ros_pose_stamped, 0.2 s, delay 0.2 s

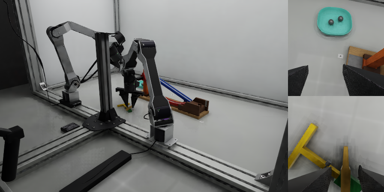R 206 56 25, 1 0 -100, 22 -98 0, 35. L 345 243 182, 61 8 -79, 17 -99 3, 47. Camera -594 -693 500, 72 59 -36, 63 -78 0
right_pose: {position: {x: 0.2056, y: 0.0562, z: 0.0247}, orientation: {x: -0.994, y: -0.111, z: -0.004, w: 0.000}}
right_gripper: {position: 0.0352}
left_pose: {position: {x: 0.3455, y: 0.2432, z: 0.1815}, orientation: {x: -0.941, y: -0.085, z: -0.326, w: 0.013}}
left_gripper: {position: 0.0466}

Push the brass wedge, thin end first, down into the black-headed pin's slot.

right_pose: {position: {x: 0.2058, y: 0.0556, z: 0.0244}, orientation: {x: -0.994, y: -0.111, z: -0.001, w: 0.001}}
right_gripper: {position: 0.0295}
left_pose: {position: {x: 0.3455, y: 0.2432, z: 0.1815}, orientation: {x: -0.941, y: -0.085, z: -0.327, w: 0.013}}
